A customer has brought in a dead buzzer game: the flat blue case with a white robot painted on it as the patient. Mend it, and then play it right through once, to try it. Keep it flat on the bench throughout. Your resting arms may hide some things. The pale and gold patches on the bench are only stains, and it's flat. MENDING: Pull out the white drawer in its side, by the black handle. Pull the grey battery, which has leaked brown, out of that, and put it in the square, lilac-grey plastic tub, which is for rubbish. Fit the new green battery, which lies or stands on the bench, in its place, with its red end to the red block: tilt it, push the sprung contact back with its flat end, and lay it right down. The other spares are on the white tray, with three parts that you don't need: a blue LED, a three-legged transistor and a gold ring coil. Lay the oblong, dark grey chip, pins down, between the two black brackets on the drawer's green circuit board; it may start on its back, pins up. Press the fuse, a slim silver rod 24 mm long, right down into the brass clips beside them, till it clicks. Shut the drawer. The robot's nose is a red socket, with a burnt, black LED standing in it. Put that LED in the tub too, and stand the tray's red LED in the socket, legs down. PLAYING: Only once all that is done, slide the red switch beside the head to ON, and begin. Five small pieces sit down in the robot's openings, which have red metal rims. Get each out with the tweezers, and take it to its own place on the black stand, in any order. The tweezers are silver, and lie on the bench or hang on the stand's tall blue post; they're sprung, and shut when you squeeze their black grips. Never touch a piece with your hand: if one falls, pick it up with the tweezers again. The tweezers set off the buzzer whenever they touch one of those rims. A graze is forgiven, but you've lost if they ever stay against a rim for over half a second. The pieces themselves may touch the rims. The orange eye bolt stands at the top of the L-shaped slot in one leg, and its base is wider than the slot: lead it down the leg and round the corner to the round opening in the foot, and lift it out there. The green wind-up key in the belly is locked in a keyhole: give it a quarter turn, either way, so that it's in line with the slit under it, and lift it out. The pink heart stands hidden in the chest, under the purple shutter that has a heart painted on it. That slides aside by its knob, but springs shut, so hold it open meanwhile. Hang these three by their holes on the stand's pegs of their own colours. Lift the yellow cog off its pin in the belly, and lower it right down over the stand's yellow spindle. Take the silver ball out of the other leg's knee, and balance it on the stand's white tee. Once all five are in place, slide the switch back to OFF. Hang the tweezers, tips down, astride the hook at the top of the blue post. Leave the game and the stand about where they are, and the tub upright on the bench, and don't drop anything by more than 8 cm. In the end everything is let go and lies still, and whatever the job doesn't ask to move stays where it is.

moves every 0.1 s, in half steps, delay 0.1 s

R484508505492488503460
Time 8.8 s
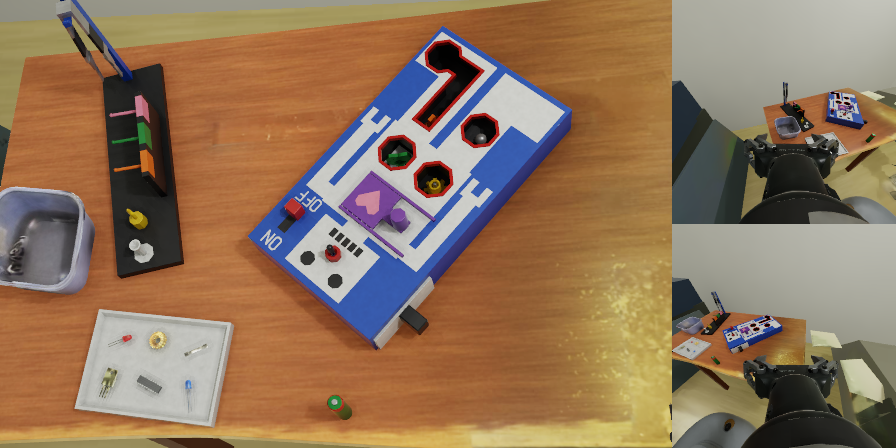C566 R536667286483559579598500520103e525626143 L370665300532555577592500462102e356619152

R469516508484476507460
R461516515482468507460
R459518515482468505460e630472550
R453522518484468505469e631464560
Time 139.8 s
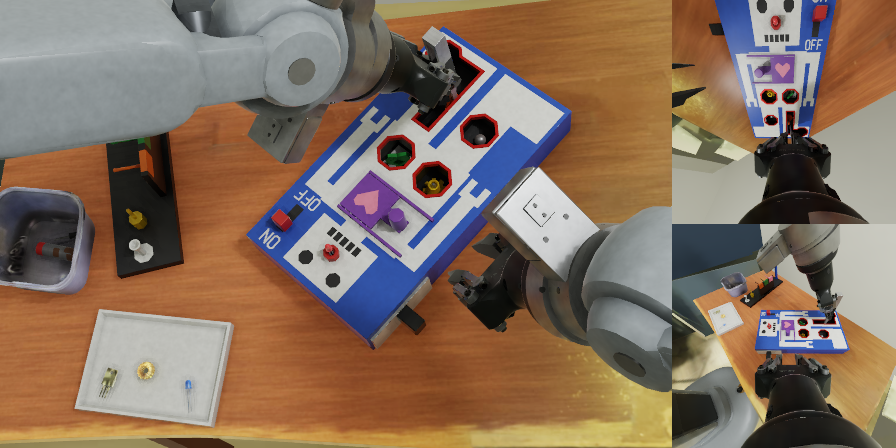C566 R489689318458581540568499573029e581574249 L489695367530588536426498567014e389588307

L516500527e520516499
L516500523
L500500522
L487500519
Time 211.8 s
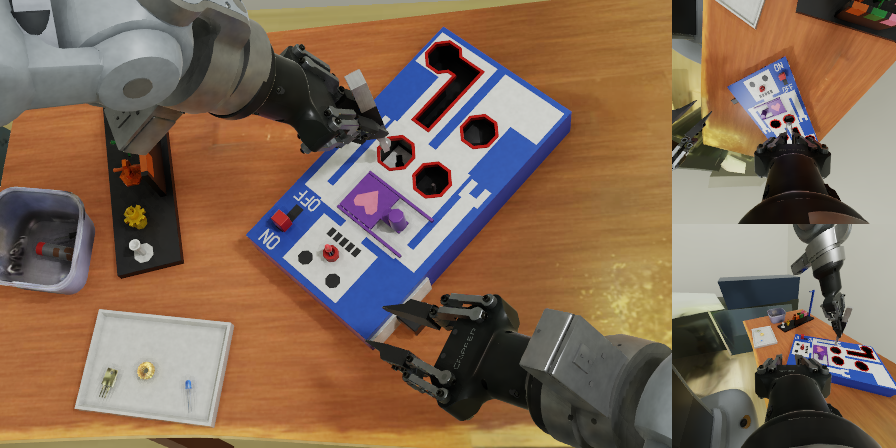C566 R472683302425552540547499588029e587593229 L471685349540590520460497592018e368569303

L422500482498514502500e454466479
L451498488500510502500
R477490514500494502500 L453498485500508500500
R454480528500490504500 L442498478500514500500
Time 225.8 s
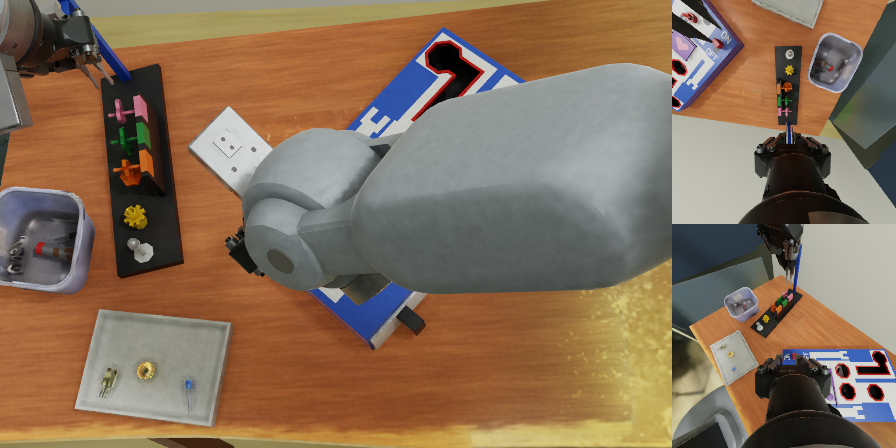C566 R443694331463586535568499573020e545580288 L400683373491593536402498480020e345571293

R502536500500500500481 L494500531
R504534502 L496500530
R511520511 L496508524
R517510517 L497518518
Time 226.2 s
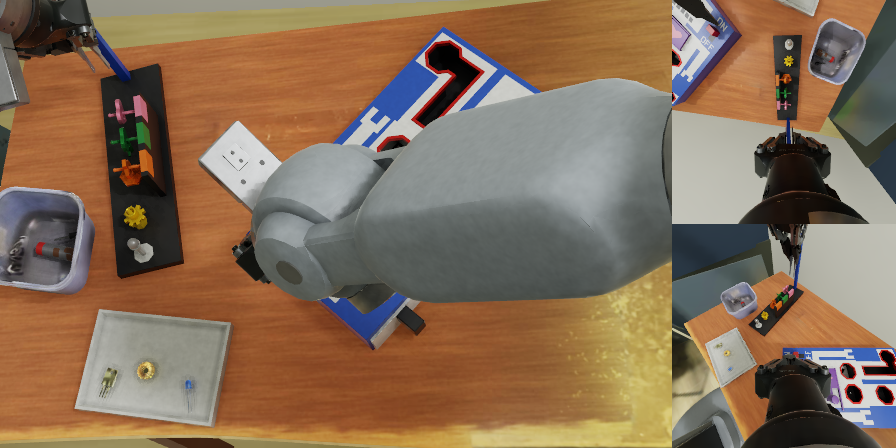C566 R443699332462586535568500573000e544583289 L399683379491593536402498480020e347571294

R522504522 L501526508
R526502522 L500528504
R519500519 L500526502
R515500515 L498522500
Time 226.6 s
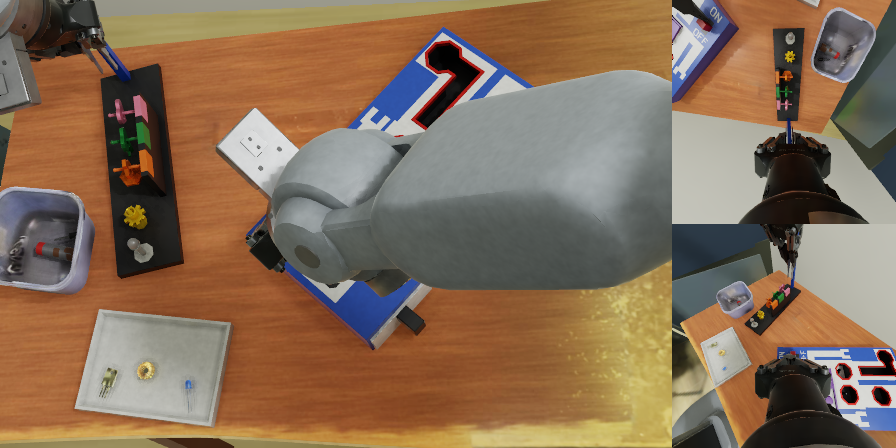C566 R446700335462586535568500573000e545582288 L399689380491593536402498480020e349574295

R506496506 L500516500
R504490502 L500514500
R506482496 L502508502
R505478492 L500504502e498512498
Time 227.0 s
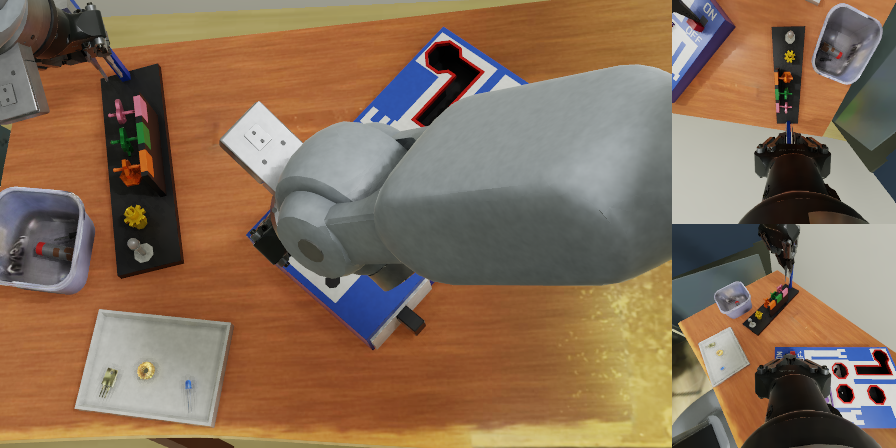C566 R447698334463586535568500573000e546581288 L399691380491593536402498480020e349575296

R507478491 Le498510498
R506482494
R506486496
R506488496e500482500
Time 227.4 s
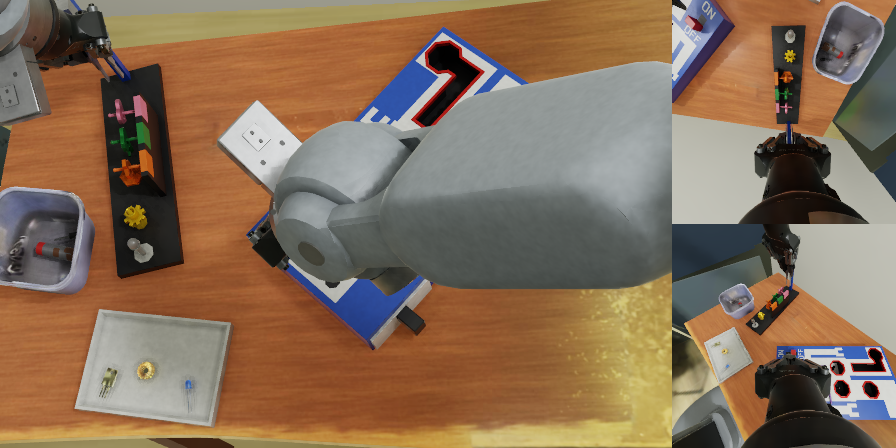C566 R447695333462586535568500573000e547579287 L399691380491593536402498480020e349576296

R506488496e500482500
R506488496
R504490494
R506496500
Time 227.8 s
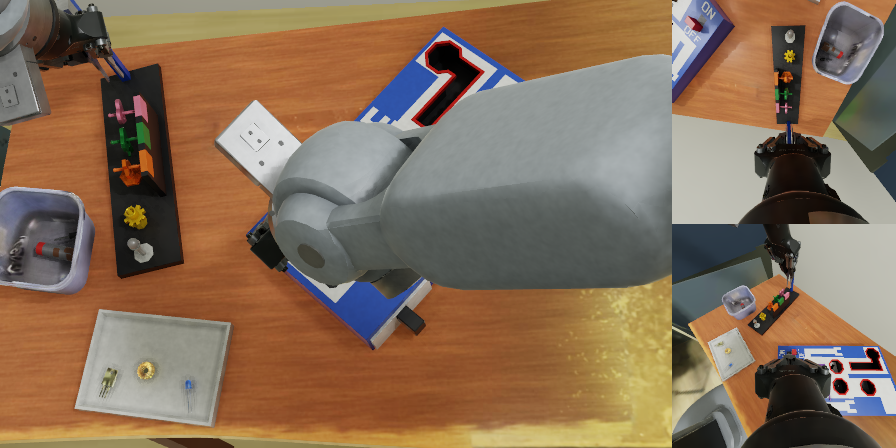C566 R448692331462586535568500573000e548577287 L399691380491593536402498480020e349576296

R504500502
R504500502
R504500502
R504500502
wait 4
R480514499
R458528497
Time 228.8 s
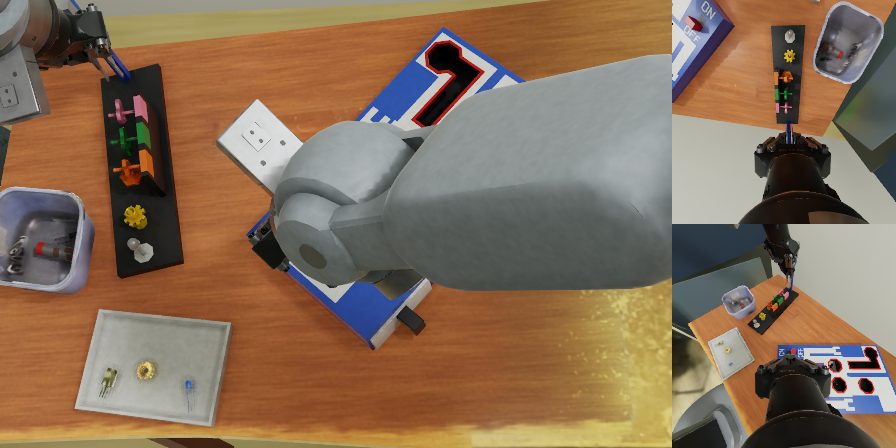C566 R448693332463586536568499573000e547577287 L399691380491593536402498480020e349576296

R464536495
R486538499
R507526510
R513514513
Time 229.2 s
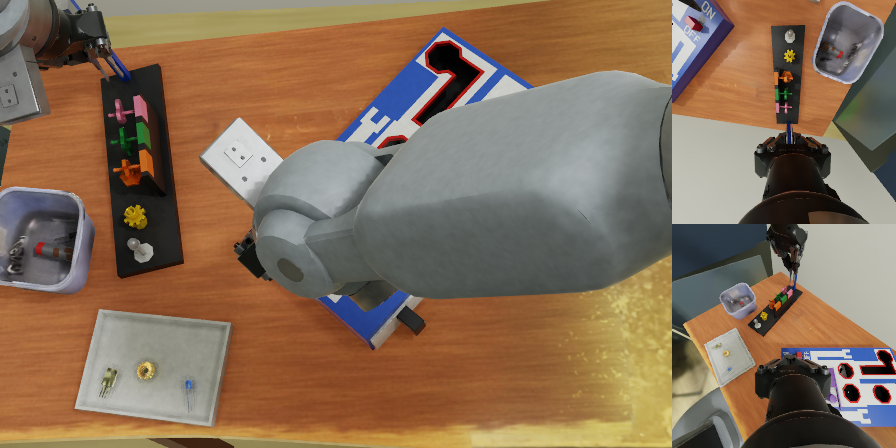C566 R444699332463586535568499573000e543581289 L399691380491593536402498480020e349576296

R515504519
R522502522
R515500515
R509500509
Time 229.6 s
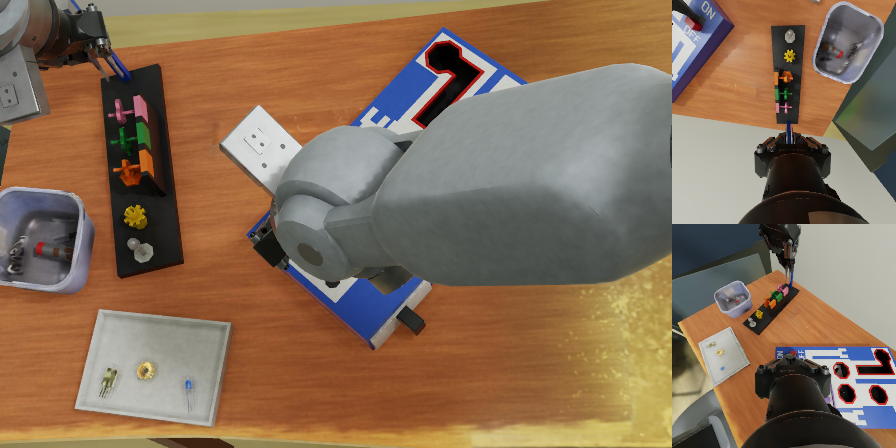C566 R447699335463586535568500573000e544581289 L399691380491593536402498480020e349576296

R500496502
R498490500
R505466484
R510446469
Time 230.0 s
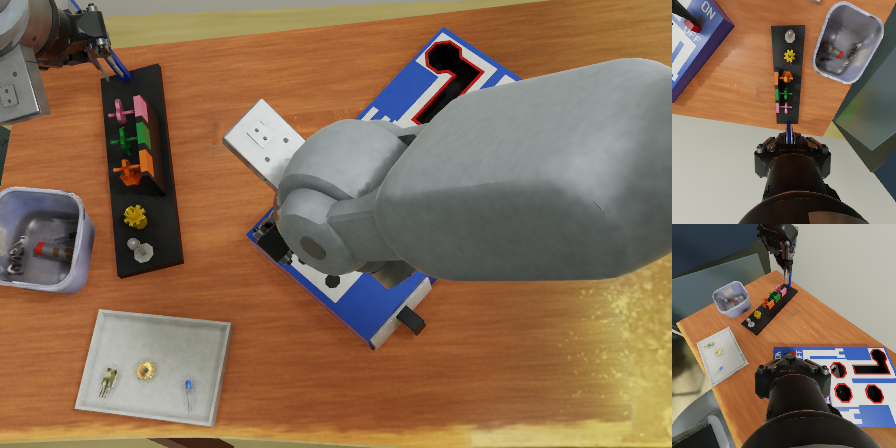C566 R448697334463586535568499573000e545579288 L399691380491593536402498480020e349576296

R504460478
R497486490
hold
hold
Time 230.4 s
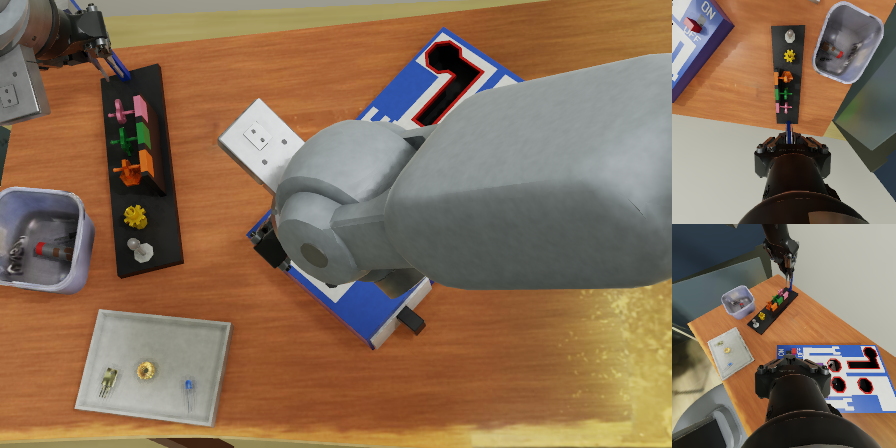C566 R449692332463586535568499573000e549576286 L399691380491593536402498480020e349576296

hold
R521486484500500500540 L500500500500500500516
R542472469500500500540 L500500500500500500517
R542472471500500498533 L500500500500500500512
R542472469500498500514
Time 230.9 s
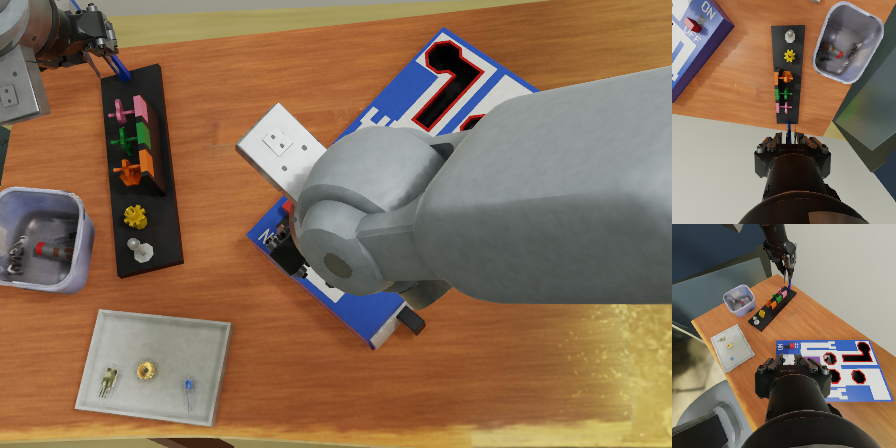C566 R455688328463586535568499573037e555573282 L399691380491593536402498480035e349576296

R545468465
R542474469
R538472467 L502490496
R545466465 L501482492
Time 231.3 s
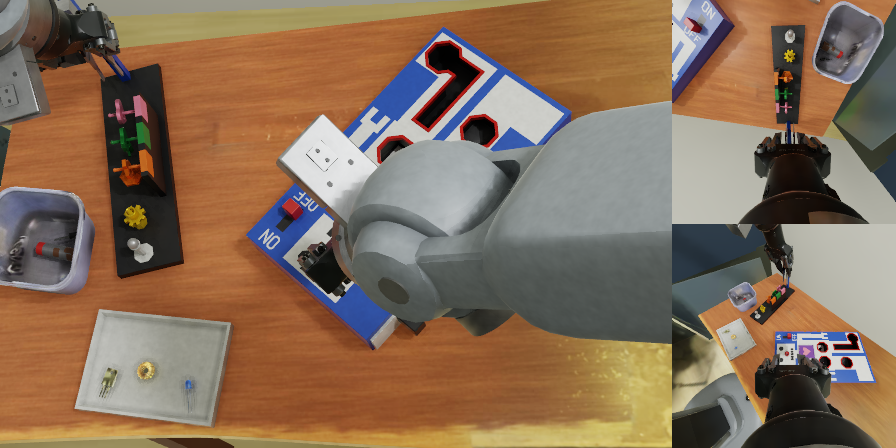C566 R463683322463586535568499573039e563568274 L399691380491593536402498480036e349576295

R542472469 L503480492
R519486485 L505466484
R504498494 L506448475
Re490486507 L510432473
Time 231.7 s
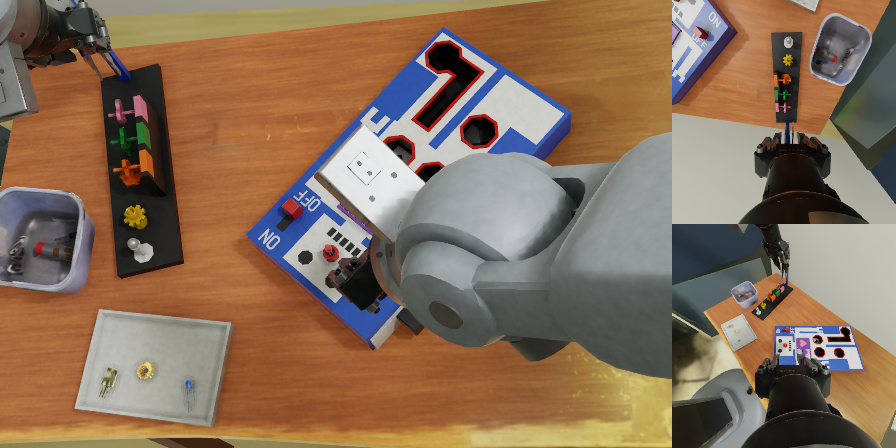C566 R468679318463586535568499573039e568565269 L399684377490593536402498480036e346573294

Re489482509 L514432473
L510440475
L509464483e483498489
L505472484e485502489
